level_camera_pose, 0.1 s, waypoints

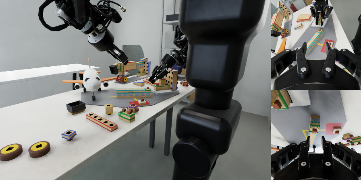R 91 196 813, -65 75 -14, 23 2 -97, 33. L -57 62 630, 41 57 71, 65 37 -67, 50. Camera 296, 0 29 96, 100 0 0
R523549453435575486523502403033 L486516407541557571565537433050

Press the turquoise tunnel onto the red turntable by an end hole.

R525541458448582477549507413032 L486516407541557571565537433052
